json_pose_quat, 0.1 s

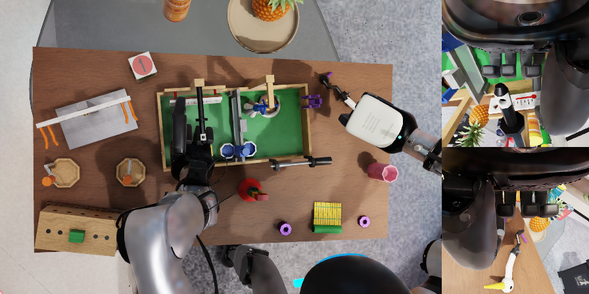R 343 -250 245, 29 -14 -95, -41 -91 0, 13, tips -30 -83 201, -27 -111 212, -11 -72 124, 12 -75 124, 33 -86 130. L 367 135 252, 97 11 -21, -21 0 -98, 27, tips 3 80 199, 4 125 207, 10 76 122, 32 81 120, 54 87 122. Camera 314 189 1016, -4 -18 -98, 3 -98 18
{"right": {"position": [0.343, -0.250, 0.245], "rotation": [0.036, 0.965, -0.208, 0.159], "gripper": 0.013, "thumb": [-0.030, -0.083, 0.201], "index": [-0.027, -0.111, 0.212], "middle": [-0.011, -0.072, 0.124], "ring": [0.012, -0.075, 0.124], "little": [0.033, -0.086, 0.130]}, "left": {"position": [0.367, 0.135, 0.252], "rotation": [0.474, -0.572, 0.526, -0.414], "gripper": 0.027, "thumb": [0.003, 0.080, 0.199], "index": [0.004, 0.125, 0.207], "middle": [0.010, 0.076, 0.122], "ring": [0.032, 0.081, 0.120], "little": [0.054, 0.087, 0.122]}}

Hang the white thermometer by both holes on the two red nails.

{"right": {"position": [0.344, -0.250, 0.245], "gripper": 0.000, "thumb": [-0.030, -0.082, 0.201], "index": [-0.027, -0.111, 0.211]}, "left": {"gripper": 0.000, "thumb": [0.003, 0.079, 0.199]}}
